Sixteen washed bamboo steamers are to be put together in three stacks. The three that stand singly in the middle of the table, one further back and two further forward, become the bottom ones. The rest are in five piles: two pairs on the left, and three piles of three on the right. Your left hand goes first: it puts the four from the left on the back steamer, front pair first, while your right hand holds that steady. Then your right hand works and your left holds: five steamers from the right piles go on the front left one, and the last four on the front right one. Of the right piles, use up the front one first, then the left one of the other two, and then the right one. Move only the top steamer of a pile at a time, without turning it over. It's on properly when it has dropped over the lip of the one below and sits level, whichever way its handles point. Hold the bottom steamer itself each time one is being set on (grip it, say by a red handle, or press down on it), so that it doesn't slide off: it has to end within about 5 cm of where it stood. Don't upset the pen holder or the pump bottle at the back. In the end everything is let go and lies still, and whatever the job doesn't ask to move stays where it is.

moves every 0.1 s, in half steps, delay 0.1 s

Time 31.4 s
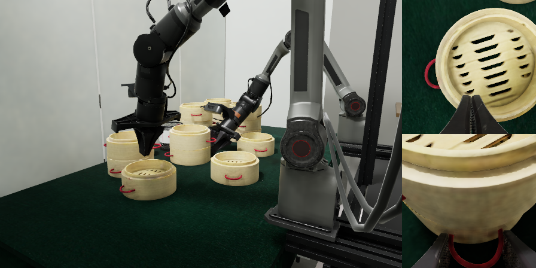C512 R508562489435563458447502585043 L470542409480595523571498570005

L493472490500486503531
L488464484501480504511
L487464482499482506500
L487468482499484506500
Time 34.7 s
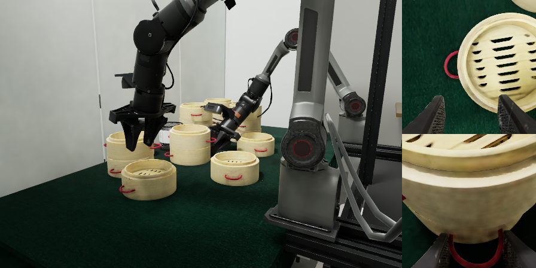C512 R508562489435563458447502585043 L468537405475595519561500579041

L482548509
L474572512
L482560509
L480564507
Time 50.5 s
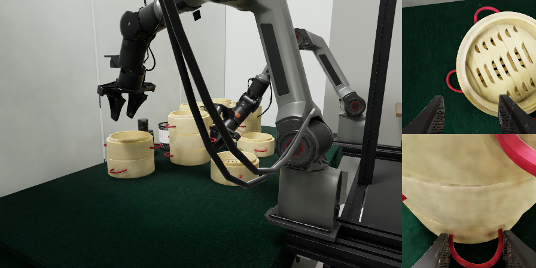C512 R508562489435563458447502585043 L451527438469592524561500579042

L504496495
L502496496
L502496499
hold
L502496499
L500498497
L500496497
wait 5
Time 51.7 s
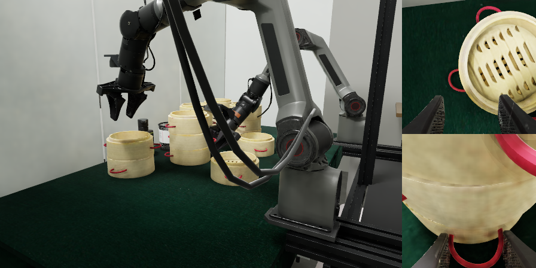C512 R508562489435563458447502585043 L451527438468592524561501579042

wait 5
L496512501
L491522504
L477546510
L464570515497498500500
L470562513
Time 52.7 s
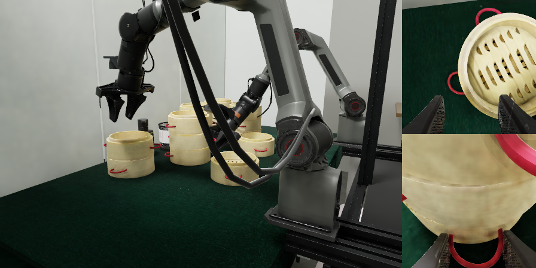C512 R508562489435563458447502585043 L449531439469592524561500579042

L468562514
L462562516
L460562517
L464560515
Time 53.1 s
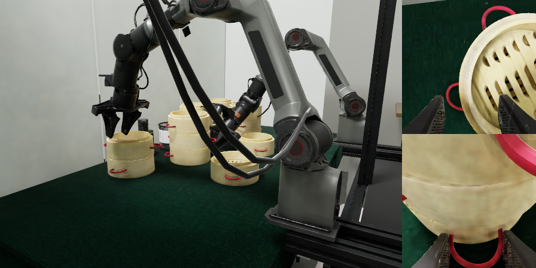C512 R508562489435563458447502585043 L445542441470593522560500580042

L474542512
L480526510
L486512508
L489506506
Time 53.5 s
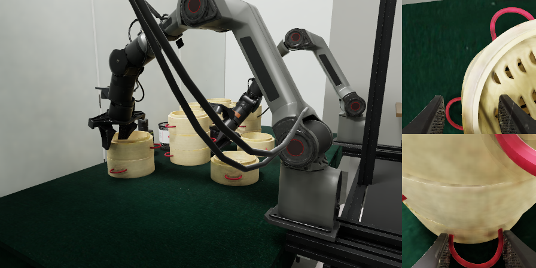C512 R508562489435563458447502585043 L443547442470593522560501580042

L491504504502500503460
L491504504501500502460
L492506503501500502473
L494506502501500502487
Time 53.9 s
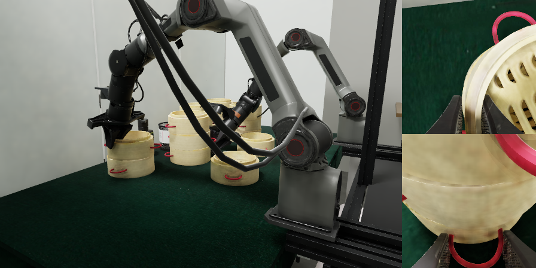C512 R508562489435563458447502585043 L443547442469592523560501580014

L494506502501500502487
L494506502501500502487
L496500501
L497494500
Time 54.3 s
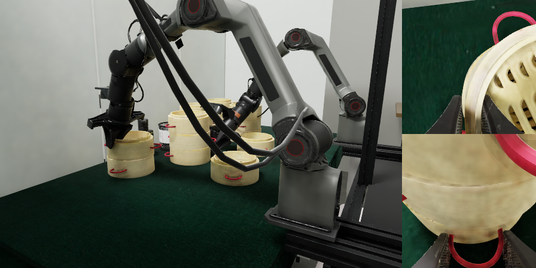C512 R508562489435563458447502585043 L443547442469592523561501579014

L499478498
L499462498
L501436502
L500416507501498502490
L515394514504496502490
L529384516504494502490
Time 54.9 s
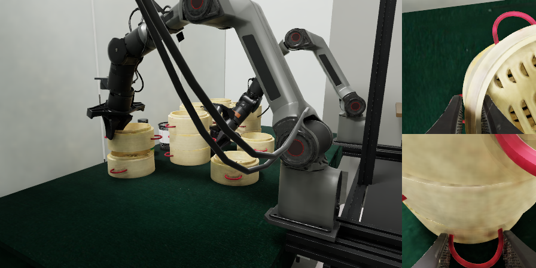C512 R508562489435563458447502585043 L443539442470593523561500579014

L555384526502498503490
L574388535500502503490
L577414540500506503490
L576436541500508503490
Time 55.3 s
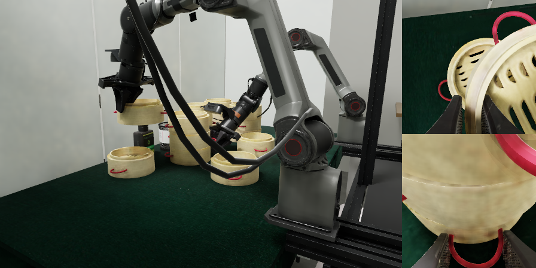C512 R508562489435563458447502585043 L454520447470592523562500579014

L570452540501508502490
L570464543501512502490
L572470546501514502490
L573474548501516502490
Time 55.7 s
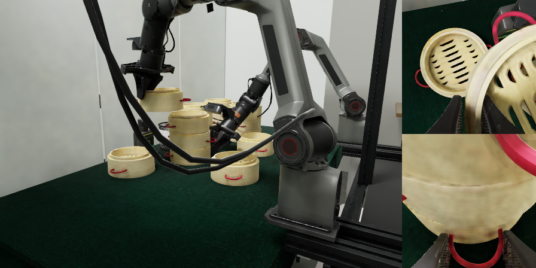C512 R508562489435563458447502585043 L464515453472593525567500575014

L573478548501520504490
L573482548499522508490
L564484542500522510490
L555488536498522514490
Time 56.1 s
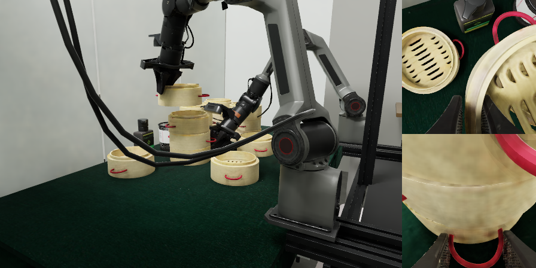C512 R508562489435563458447502585043 L477512460474592528575501566014

L543490530498520514490
L533490528499520516490
L525488524499516516490
L513488518501510512490
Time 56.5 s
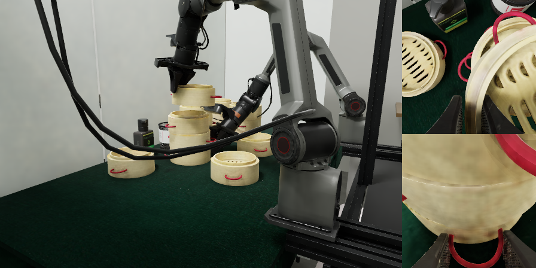C512 R508562489435563458447502585043 L485512465473592529582506557014

L508494514501508512490
L507498512503508510490
L508500514503510510490
L509500516503510510490
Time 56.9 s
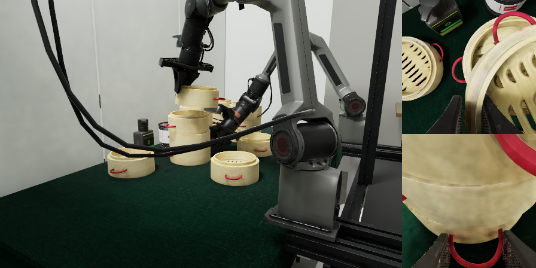C512 R508562489435563458447502585043 L487513466471591529584510553014

L505496514502508509490
L503498510503504508490
L499502508504502505490
L499500508504502505490
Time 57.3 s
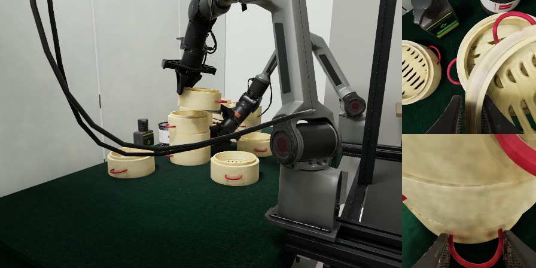C512 R508562489435563458447502585043 L489514467470591530586512550014

L499496508
L499494508
L499492508
L498492507
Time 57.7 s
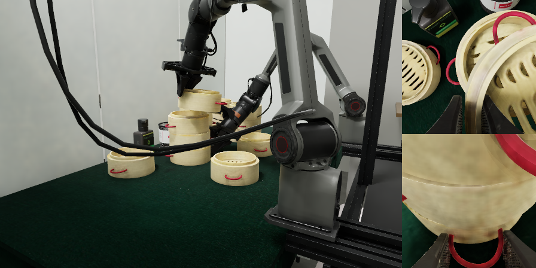C512 R508562489435563458447502585043 L489515467470591530586512549014

L498492507
L498490507
L498490507
L498490507
L498490507
L498490507
L498492507
L499494506
L498496504
L500498503
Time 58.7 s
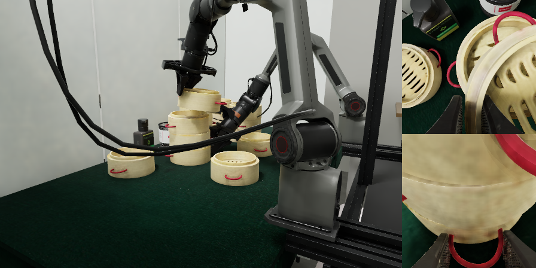C512 R508562489435563458447502585043 L489514467469590531586513549014

L500496503
L500496503
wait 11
L496502501
L490506503501500502490
L480510507504500502490
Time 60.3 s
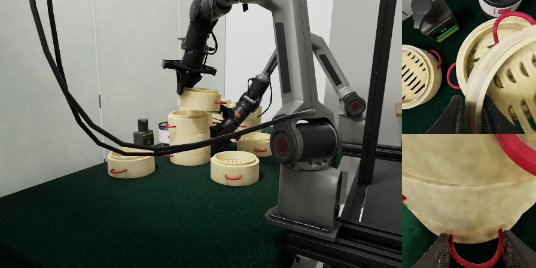C512 R508562489435563458447502585043 L488514468469590532586513549014

L469516508505498504490
L466524508505500504490
L465532506502500503490
L472538506
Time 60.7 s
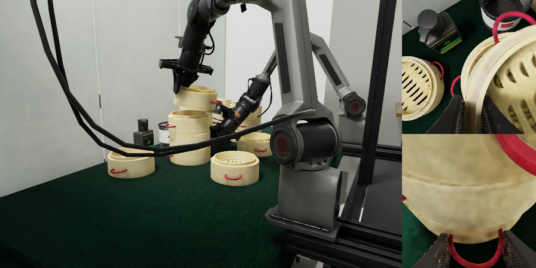C512 R508562489435563458447502585043 L485513470466587536585512550014

L479538506498500501490
L485536506
L488532507
L486528505
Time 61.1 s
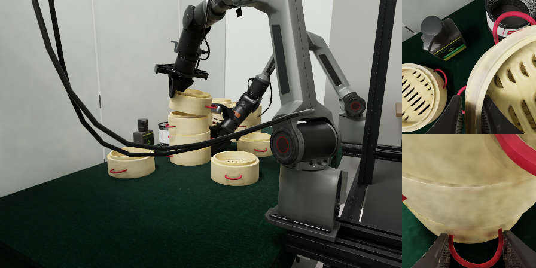C512 R508562489435563458447502585043 L482517472465586537585513551014

L484524505495500496490
L481518502495500496490
L480516497494500495490
L476520495492498493490
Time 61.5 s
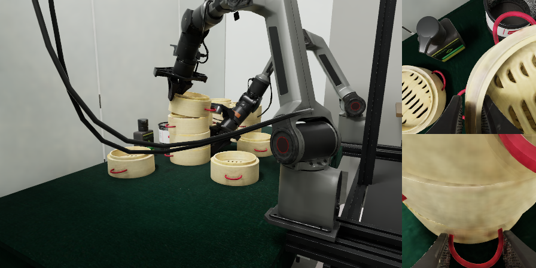C512 R508562489435563458447502585043 L481519473466587536586513550014

L474522495494498492490
L475522494494498489490
L475524494496500488490
L475526494496500488490
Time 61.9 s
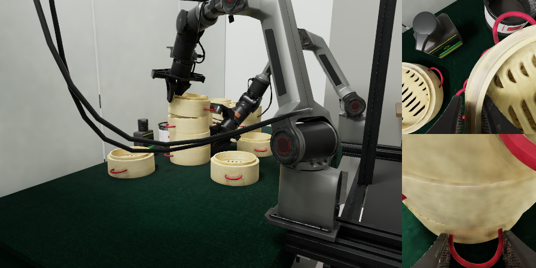C512 R508562489435563458447502585043 L480520473471589534586509550014

L477528492496498488490
L482528493496498488490
L488526494496500488490
L492524496497500490490
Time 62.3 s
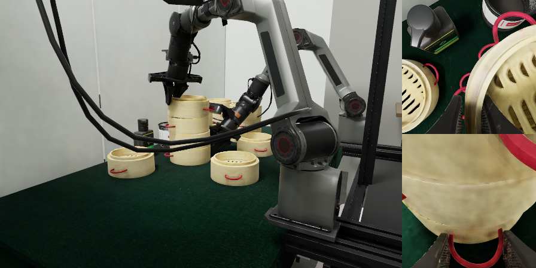C512 R508562489435563458447502585043 L480522473477591533587504550014

L498524497497500492490
L500522497496500495490
L500520497496502495490
L500520497
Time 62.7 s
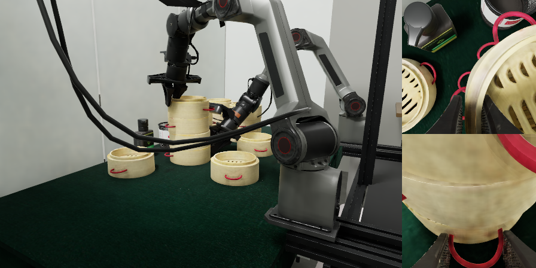C512 R508562489435563458447502585043 L479523473479592533587502550014

L500520497
L500520497
L500520497
L500520497
L500520497
L499520496
L500518497
L500516497
L499516496
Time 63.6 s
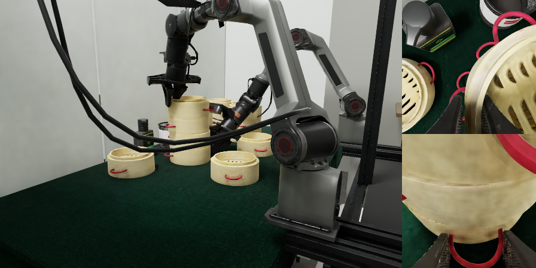C512 R508562489435563458447502585043 L479523473480592533587501550014

L499516496
L500516497
L500516497
L500516497
L499516496
L499514496
L500514497
L500514497
L500514497
L500514497
L500514497
L500514497
L500508497496500498529
L500504500496500498529
L500500500497500500522
L503492498
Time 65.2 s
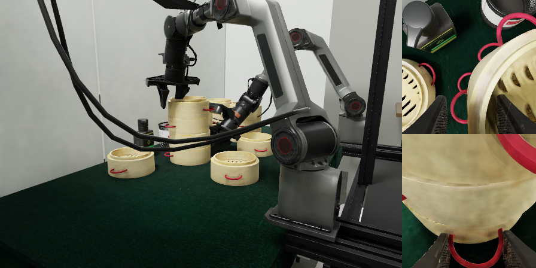C512 R508562489435563458447502585043 L478524473480592533587500550041

L505480496500500500500
L505466496501500502500
L505432496508500504500
L503404498513500508500
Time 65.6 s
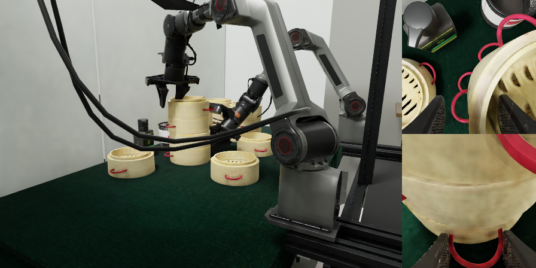C512 R508562489435563458447502585043 L478522473481593533587500550041

L491406482513494508500
L478418467513490508500
L466462451508484504500
L456500438504480499500
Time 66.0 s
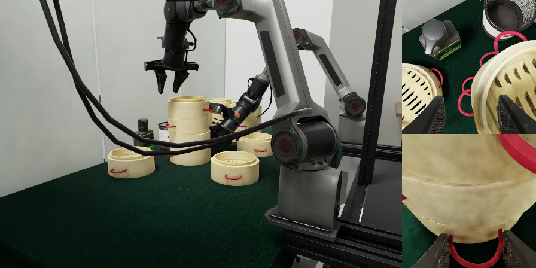C512 R508562489435563458447502585043 L476512470476590537585501553041

L453522438503478498500
L454532439504478499500
L457530442504478502500
L456530445505478504500
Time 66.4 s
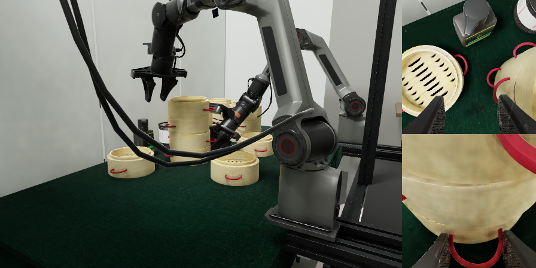C512 R508562489435563458447502585043 L469519461474591533579500561041

L468514461505484504500
L467516460505484504500
L465520454505484506500
L459530446505482506500
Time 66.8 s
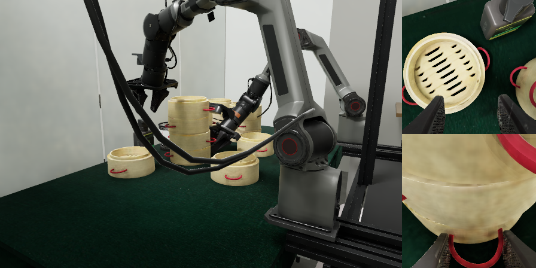C512 R508562489435563458447502585043 L463527453471591531573500568041

L466518458505484506500
L468514461505486506500
L471512464505486506500
L474512465505488506500
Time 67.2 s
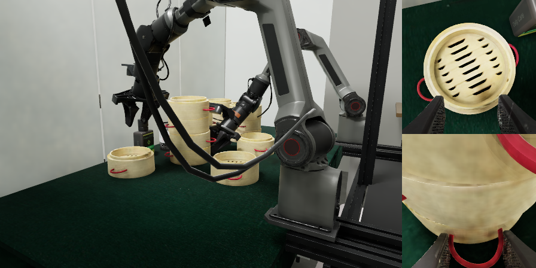C512 R508562489435563458447502585043 L458533446468590529568500573041

L476508468505488506500
L478504474504490505500
L484498482504492505500
L488498484504494505500
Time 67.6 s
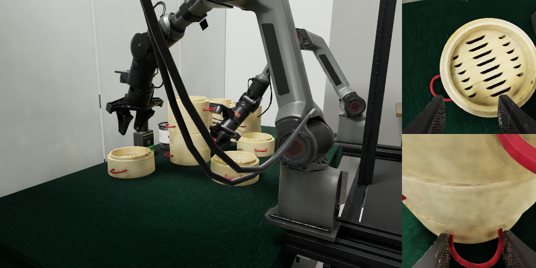C512 R508562489435563458447502585043 L454537441465589528564500577041

L491500484502494503500
L491500484502494503500
L490498487502494503500
L489500486502494503500
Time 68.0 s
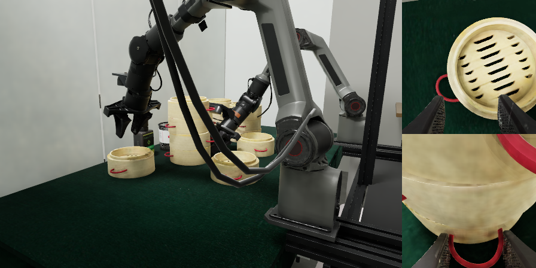C512 R508562489435563458447502585043 L453538440464589528562500578041

L492500489
L496498491
L498496494
L499494496
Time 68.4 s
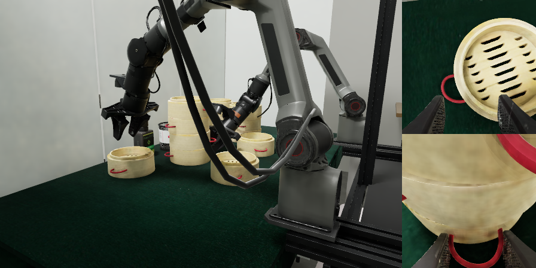C512 R508562489435563458447502585043 L452539438463589528561500579041

L500492497
L500492497
L500492497
L499492498
L499492498
L499492498
L499492498
L499492498
L499490498
L499490498
L499490498
L500492500
L500492500
L500492500
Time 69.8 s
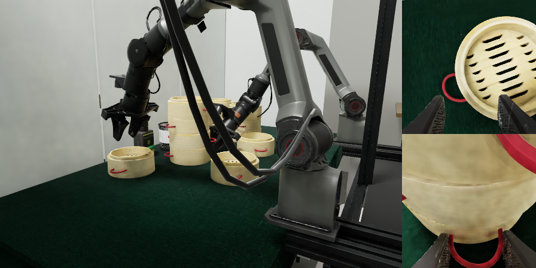C512 R508562489435563458447502585043 L452539438463589528561500580041

L500494500
L500494500
L500494500
L500494500
L498494501
L498494501
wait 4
L494506502
L488518504
L473542510
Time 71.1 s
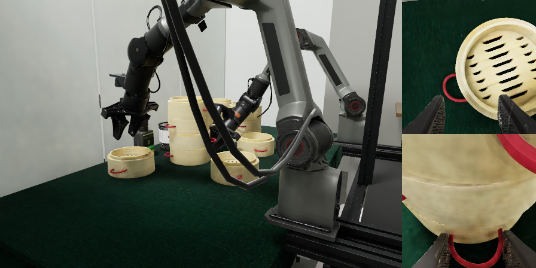C512 R508562489435563458447502585043 L451539438462588528560500580041

L461566514
L470554513
L471558514
L466560518
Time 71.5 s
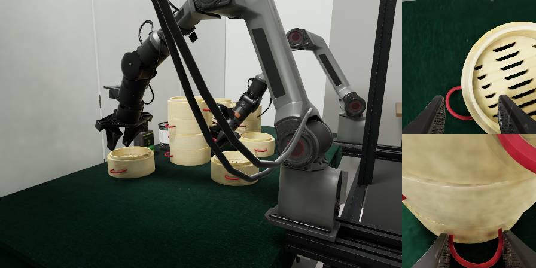C512 R508562489435563458447502585043 L447548439462589527560501580041

L464562519
L472560516
L481542512
L487528512
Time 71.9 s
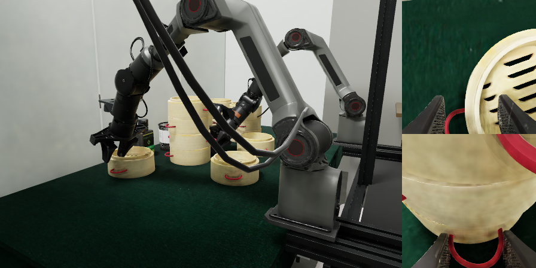C512 R508562489435563458447502585043 L443556441462589527560501580041

L492516509
L496510508
L499508506500500500460
L498506504500500500460
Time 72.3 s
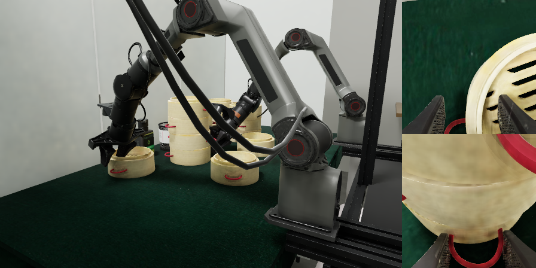C512 R508562489435563458447502585043 L441558442462588528560501580027

L498506504500500500474
L498508501500500500487
L498506501500500500487
L498508501500500500487
